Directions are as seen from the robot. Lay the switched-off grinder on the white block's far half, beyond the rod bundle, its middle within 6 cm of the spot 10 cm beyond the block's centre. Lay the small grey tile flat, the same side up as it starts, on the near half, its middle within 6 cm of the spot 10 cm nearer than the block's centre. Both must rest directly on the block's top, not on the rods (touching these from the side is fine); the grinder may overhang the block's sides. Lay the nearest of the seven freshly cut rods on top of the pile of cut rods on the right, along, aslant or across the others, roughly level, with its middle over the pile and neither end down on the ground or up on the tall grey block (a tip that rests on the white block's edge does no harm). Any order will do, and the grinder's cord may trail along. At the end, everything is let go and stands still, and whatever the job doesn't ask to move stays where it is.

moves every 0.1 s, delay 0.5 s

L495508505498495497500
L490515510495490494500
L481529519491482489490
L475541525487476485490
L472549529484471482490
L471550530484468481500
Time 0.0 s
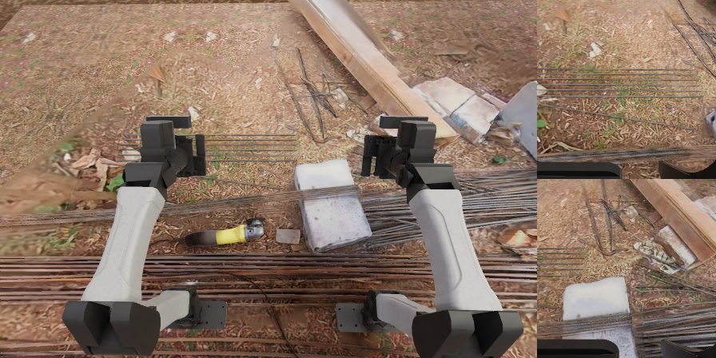C558 R569658357503565576600499496074 L443659360502565576600500498074

L471548531484467480488
L470549529484466479500
L470551527483465479487
L472553524482465478500
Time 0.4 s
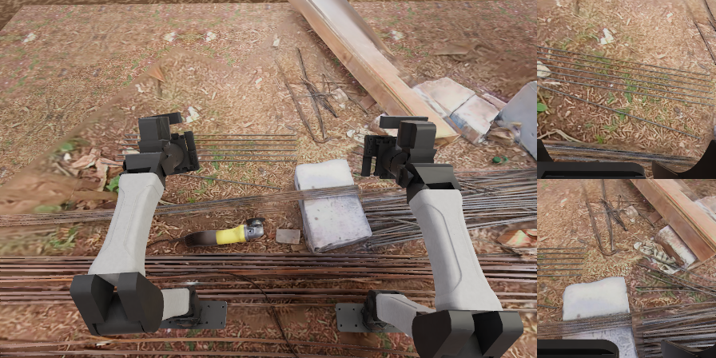C558 R569658357503565576600499496074 L437668366496572570598491515061

L475554522481465478488
L476555521480465477500
L478555520479465477487
L480557517479465476500
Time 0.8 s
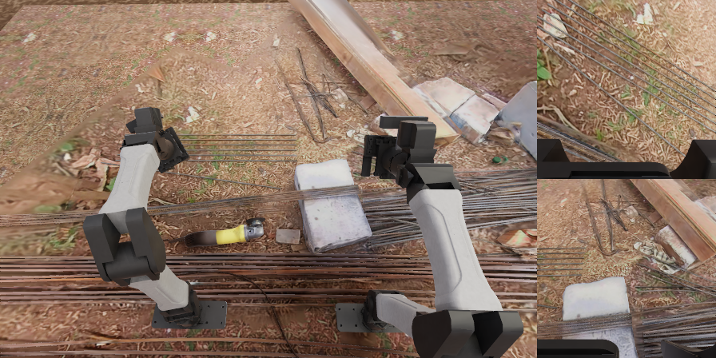C558 R569658357503565576600499496074 L426682378490583555585478548046

L486561515480468478490
L491565512480471479500
L499567510484481484500
L505567508488488489500
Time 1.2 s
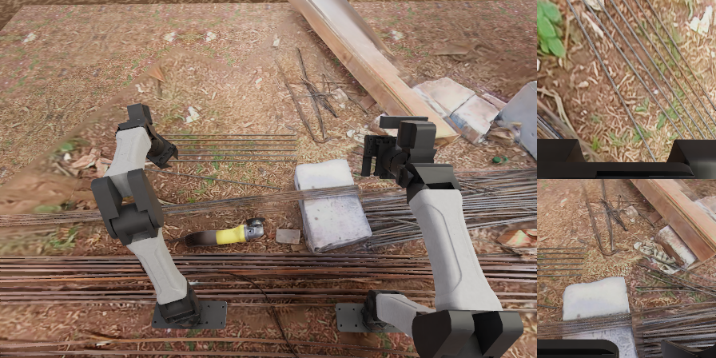C558 R569658357503565576600499496074 L414698389490592538558474577031

L510556501490494492500
L509544501493497495500
L507527500496498496500
L508516497497499497500
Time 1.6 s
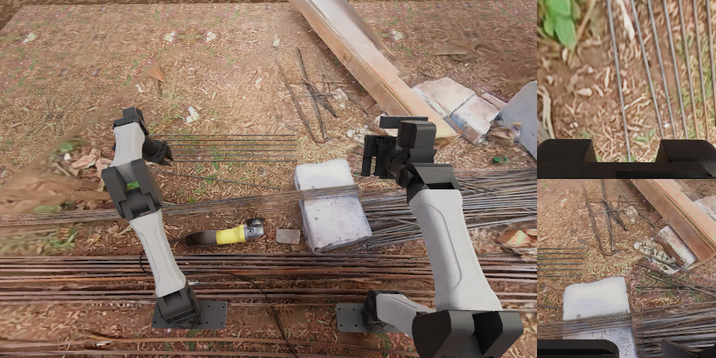C558 R569658357503565576600499496074 L405715400497597524527477594020

L508511496497499497500
L507511496497499498500
L507511495497500498500
L507511495497500498500
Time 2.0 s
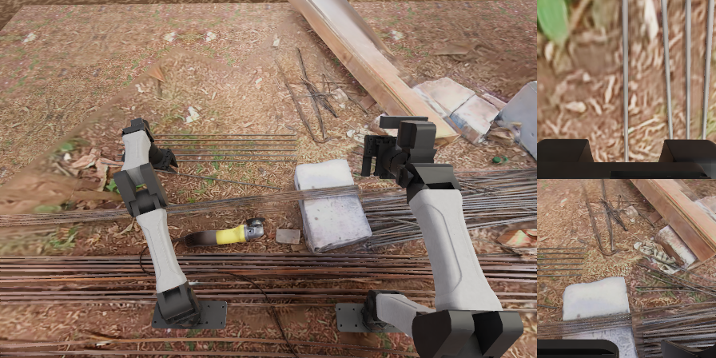C558 R569658357503565576600499496074 L405730403501598518519482597022

L507511495497500498500
L507509495497500498500
L505508497
L503506497
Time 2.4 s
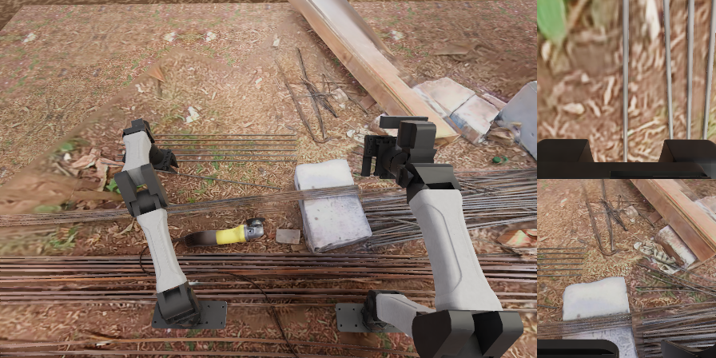C558 R569658357503565576600499496074 L405731403502598518518482597022

L501505497
L500503498
hold
hold
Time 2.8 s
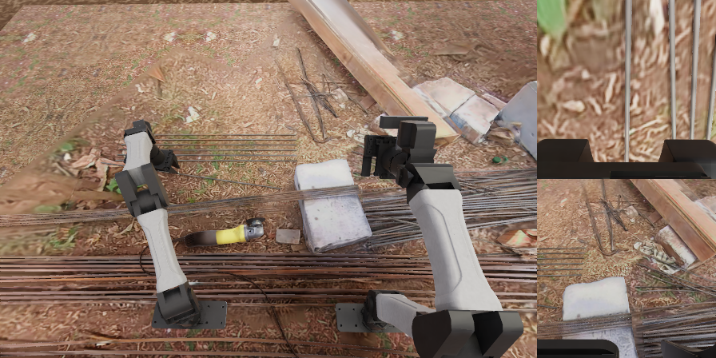C558 R569658357503565576600499496074 L406732403503599517517483597022

hold
hold
hold
hold
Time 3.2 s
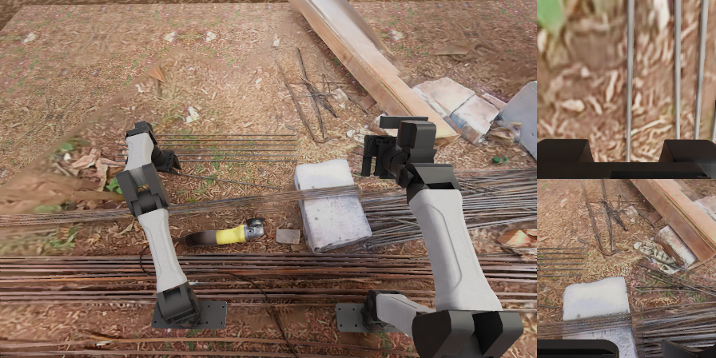C558 R569658357503565576600499496074 L407734402503599516517484597022

L499499501
L498498501
L499498501
L498498501
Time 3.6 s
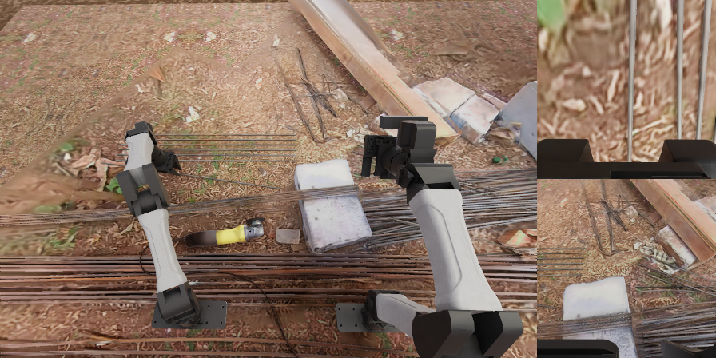C558 R569658357503565576600499496074 L407734402504599515517485597022

L498498502
L498498502
L498498502
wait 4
L500503501
L501505502
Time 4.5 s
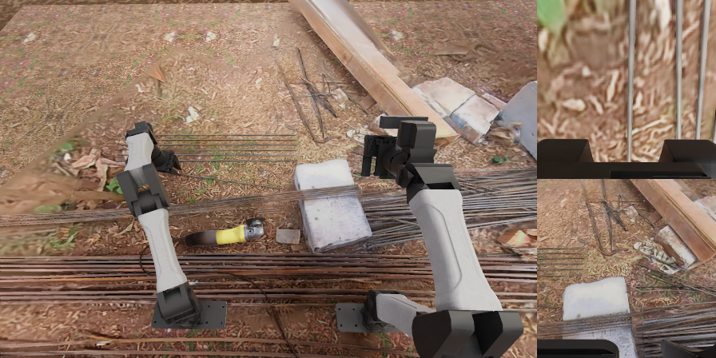C558 R569658357503565576600499496074 L407734402504599515517484597022

L501507502
L501508501
L501509501
L501507502
L501508502
L502508502
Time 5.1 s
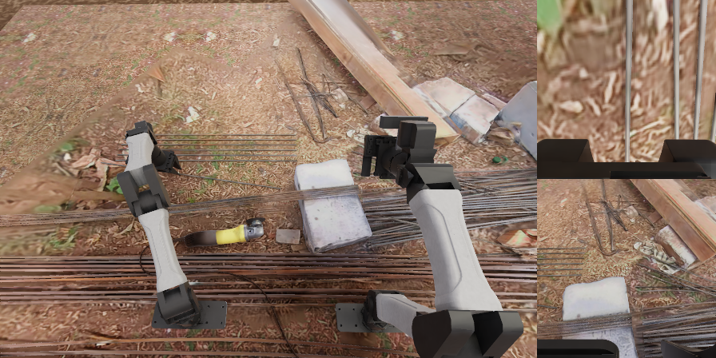C558 R569658357503565576600499496074 L407734403503599516517484597022

L502507501
L502508502
L502509503
L501508504
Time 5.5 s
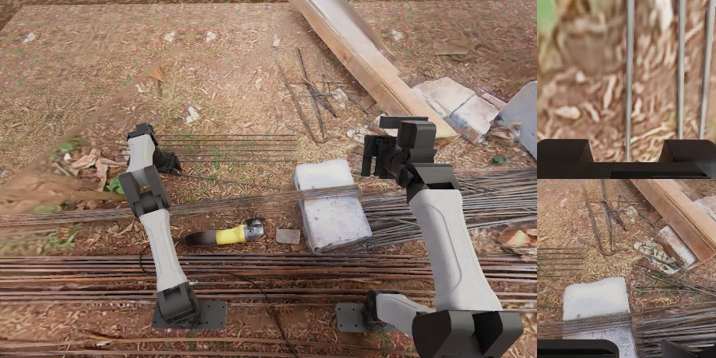C558 R569658357503565576600499496074 L407737403503599515517484597022

L501509504
L501509504
L501510504
L500500500500500500500
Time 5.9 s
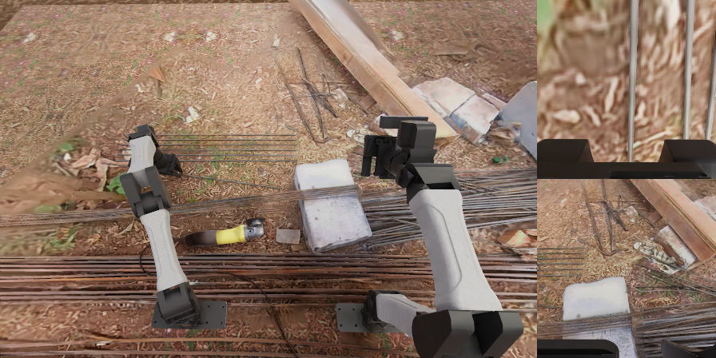C558 R569658357503565576600499496074 L407739403504599514517485597022

hold
hold
hold
L500502500500500500479
